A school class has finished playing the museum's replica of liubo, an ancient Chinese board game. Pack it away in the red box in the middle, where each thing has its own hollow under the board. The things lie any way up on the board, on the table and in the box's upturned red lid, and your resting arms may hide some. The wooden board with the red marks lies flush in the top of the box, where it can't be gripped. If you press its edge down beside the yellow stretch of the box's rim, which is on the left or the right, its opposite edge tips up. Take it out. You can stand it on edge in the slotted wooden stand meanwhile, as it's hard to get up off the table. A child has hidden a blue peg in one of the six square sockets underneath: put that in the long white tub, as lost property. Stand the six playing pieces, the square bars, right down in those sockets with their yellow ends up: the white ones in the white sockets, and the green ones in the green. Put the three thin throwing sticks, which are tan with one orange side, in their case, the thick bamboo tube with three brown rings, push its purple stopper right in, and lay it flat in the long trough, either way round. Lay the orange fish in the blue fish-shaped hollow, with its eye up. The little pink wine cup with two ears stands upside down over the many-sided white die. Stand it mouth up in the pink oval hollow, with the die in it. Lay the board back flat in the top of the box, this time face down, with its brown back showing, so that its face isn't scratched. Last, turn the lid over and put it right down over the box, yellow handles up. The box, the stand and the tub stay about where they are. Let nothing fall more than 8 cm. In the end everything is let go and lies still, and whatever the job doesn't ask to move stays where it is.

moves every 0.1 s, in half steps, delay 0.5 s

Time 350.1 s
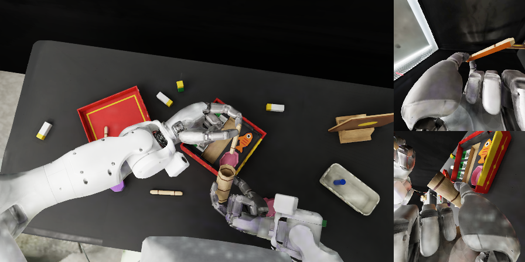C579 R516724258461520590590529532037e592688159 L520685284592476470538555574009e400667239

L497524484
L497524484
L495524485
L495524485
L498524486
L498524486502498502494
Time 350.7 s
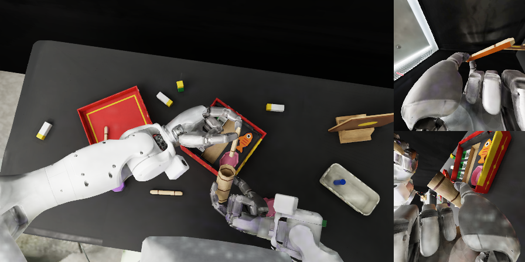C579 R516724259461520590590529532037e592688159 L520687282592476470539555574009e400668238

L497522484
L497522484
L495524485
L495524485
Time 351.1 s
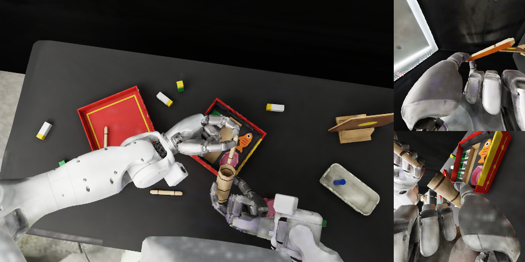C579 R516724259461520590590529532036e592688159 L519692278592476470539555574009e400669237

L497524484
L497524484
L497524484e499518484
L498520486e499518482
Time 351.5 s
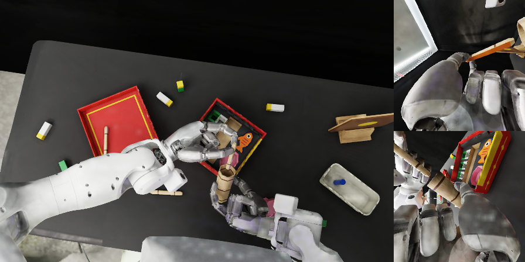C579 R516724259461520590590529532036e592688159 L518697275593477470538554575009e400671236

L497522484
L498522486
L498524486
L498522488
